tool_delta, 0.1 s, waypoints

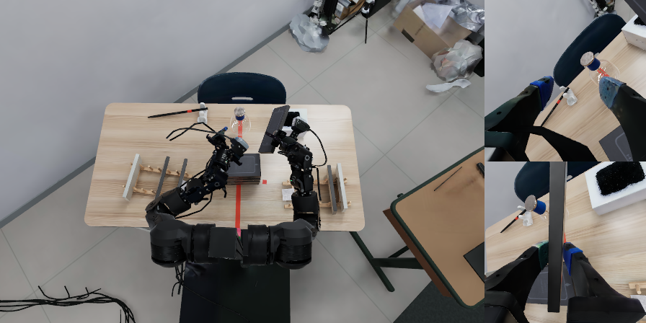R 120 947 435, -25 68 69, 83 52 -21, 13. L -49 913 425, 23 30 93, 65 66 -38, 52. Camera 1210, -1 94 33, 100 1 0

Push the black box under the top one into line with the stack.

R523471513508502515487 L536491508514505507501
